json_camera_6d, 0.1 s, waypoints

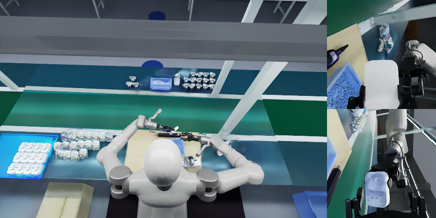R 148 207 1271, -98 -16 12, 1 -63 -77, 70. L 65 172 1314, 92 29 27, 36 -32 -88, 53. Camera 1383, 1 -54 -84
{"right": {"position": [0.148, 0.207, 1.271], "rotation": [-0.201, 0.756, -0.623, 0.013, -0.634, -0.773], "gripper": 0.070}, "left": {"position": [0.065, 0.172, 1.314], "rotation": [0.169, -0.900, 0.402, 0.356, -0.324, -0.876], "gripper": 0.053}}

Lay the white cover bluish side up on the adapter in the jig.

{"right": {"position": [0.140, 0.202, 1.273], "rotation": [-0.180, 0.795, -0.580, 0.059, -0.580, -0.813], "gripper": 0.071}, "left": {"position": [0.061, 0.181, 1.293], "rotation": [0.177, -0.877, 0.447, 0.283, -0.390, -0.876], "gripper": 0.047}}
